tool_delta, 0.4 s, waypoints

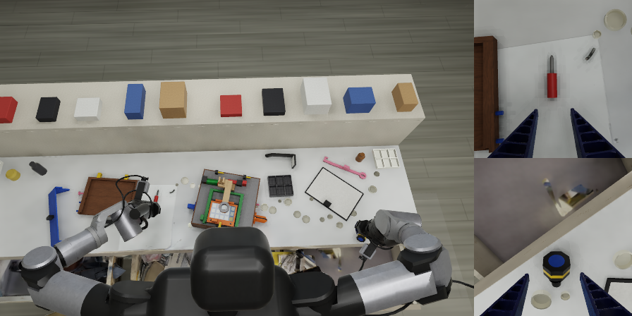R 510 1291 258, -2 100 -3, -83 1 55, 58. L -339 1281 386, 6 87 49, 99 0 -12, 39. Camera 1341, 1 91 42, 100 -1 0

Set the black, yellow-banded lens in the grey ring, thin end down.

R499500533501501501501 L500500500500500500501
